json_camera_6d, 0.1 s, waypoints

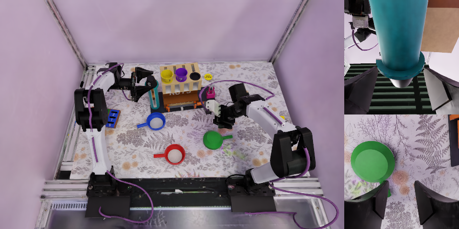R 224 35 977, -49 29 82, 11 -91 39, 46. L -101 -156 961, 99 4 11, -2 -87 50, 79. Camera 967, -2 -50 -86
{"right": {"position": [0.224, 0.035, 0.977], "rotation": [-0.865, -0.282, -0.416, 0.112, -0.914, 0.389], "gripper": 0.046}, "left": {"position": [-0.101, -0.156, 0.961], "rotation": [-0.121, 0.496, 0.860, -0.018, -0.867, 0.497], "gripper": 0.079}}

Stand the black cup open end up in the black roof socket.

{"right": {"position": [0.254, 0.075, 0.982], "rotation": [-0.876, -0.144, -0.460, -0.109, -0.870, 0.480], "gripper": 0.045}, "left": {"position": [-0.101, -0.155, 0.961], "rotation": [-0.118, 0.491, 0.863, -0.029, -0.870, 0.491], "gripper": 0.080}}
